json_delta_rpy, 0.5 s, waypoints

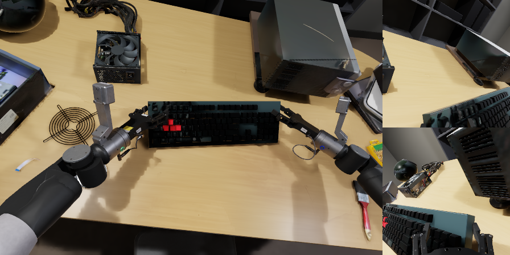R 515 -238 96, 72 68 -16, 54 -68 -49, 70. L 502 174 94, 73 -62 -31, -45 -76 46, 70. Camera 135 205 726, 44 -19 -88, -7 -98 18

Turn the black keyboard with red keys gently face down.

{"right": {"position": {"x": -36.4, "y": 13.4, "z": 48.1}, "rotation": {"roll": -0.7, "pitch": -2.1, "yaw": -6.2}}, "left": {"position": {"x": 30.2, "y": -17.8, "z": 48.6}, "rotation": {"roll": -2.1, "pitch": -4.9, "yaw": -9.6}}}
